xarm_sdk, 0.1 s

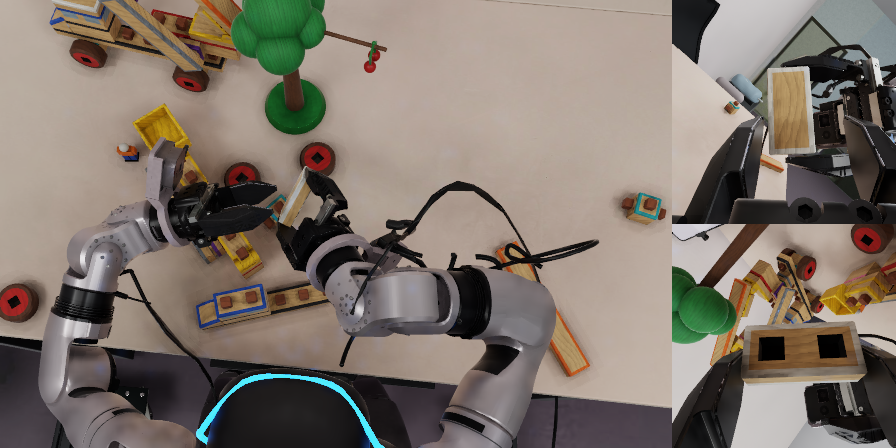R 297 30 206, 74 46 -49, -67 41 -62, 63. L 294 70 206, 22 -94 26, -74 2 67, 48. Camera 75 -31 917, 27 2 -96, 9 -100 0
right.set_servo_cartesian([297.4, 30.3, 206.2, -128.1, 37.7, -83.5])
right.set_gripper_position(621)
left.set_servo_cartesian([294.3, 69.7, 206.3, 68.6, -43.5, 28.3])
left.set_gripper_position(473)

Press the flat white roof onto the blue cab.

right.set_servo_cartesian([302.7, 31.3, 213.9, -123.8, 36.6, -80.9])
right.set_gripper_position(225)
left.set_servo_cartesian([294.2, 69.7, 206.0, 68.5, -43.5, 28.4])
left.set_gripper_position(480)
